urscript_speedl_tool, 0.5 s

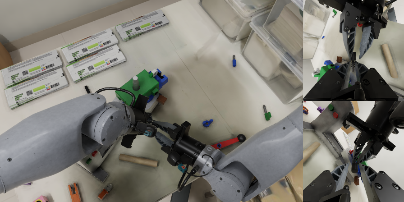R 11 689 270, -76 16 63, 20 -86 47, 26. L -10 692 290, 42 84 35, -34 50 -80, 10. Camera 809, 0 89 46, 100 0 0

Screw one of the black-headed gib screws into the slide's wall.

speedl(in_tool([-0.009, -0.001, -0.004, 0.00, 0.65, 0.00]), a=5) # right
rq_move(171) # right
speedl(in_tool([0.000, 0.000, 0.000, 0.00, 0.00, 0.00]), a=5) # left
rq_move(255) # left
